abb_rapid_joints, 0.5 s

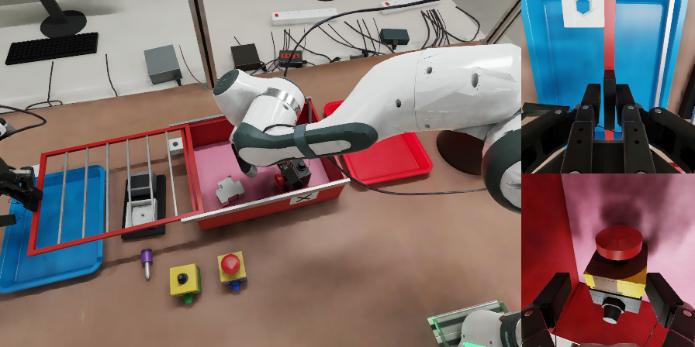R joints 21 50 25 -76 -30 95 -47, 509 -180 64, -20 -40 -89, 96 12 -27, 82. L joints -14 11 11 -125 -5 135 -2, 554 495 149, 0 0 -100, 3 -100 0, 17. Camera 143 -7 790, 47 -10 -88, -22 -98 -1
T_ROB_R: MoveAbsJ [21.3,50.3,25.1,-76.1,-30.2,95.4,-47.0], vmax, fine, tool0;
T_ROB_R: g_MoveTo 82.2;
T_ROB_L: MoveAbsJ [-13.5,11.0,11.5,-124.7,-4.6,134.9,-2.1], vmax, fine, tool0;
T_ROB_L: g_MoveTo 16.7;

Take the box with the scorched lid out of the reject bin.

T_ROB_R: MoveAbsJ [22.7,52.9,24.1,-74.1,-31.6,96.7,-45.6], vmax, fine, tool0;
T_ROB_R: g_MoveTo 82.6;
T_ROB_L: g_MoveTo 16.2;
